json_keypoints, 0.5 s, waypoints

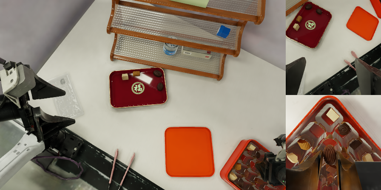R 307 -392 80, 39 28 -88, 59 -81 0, 22. L 135 213 319, 71 -56 -44, -50 -83 24, 86. Camera 150 -2 761, 23 14 -96, 51 -86 0
{"right": {"points": [260.6, -426.3, 185.2, 294.7, -375.7, 79.9, 319.2, -409.2, 79.9]}, "left": {"points": [50.1, 279.6, 371.6, 107.9, 168.8, 331.6, 161.4, 256.9, 306.0]}}

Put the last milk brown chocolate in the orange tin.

{"right": {"points": [259.8, -426.9, 165.7, 295.0, -378.0, 60.4, 316.8, -406.8, 60.5]}, "left": {"points": [49.5, 278.1, 372.3, 107.8, 167.9, 331.2, 160.7, 256.5, 306.1]}}
